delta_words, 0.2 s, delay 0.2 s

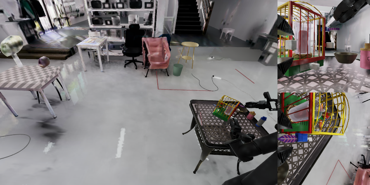R 1096 869 978, -53 57 63, 75 -4 66, 35. L 937 972 865, 33 1 94, 1 100 -1, 45. Camera 1055, 0 59 81, 100 0 0

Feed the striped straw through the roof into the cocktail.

R right 7 down 11 near 42 tipaway 6 ccw 4 tipleft 7 open 25 L left 22 up 2 near 36 cw 1 tipleft 2 open 1
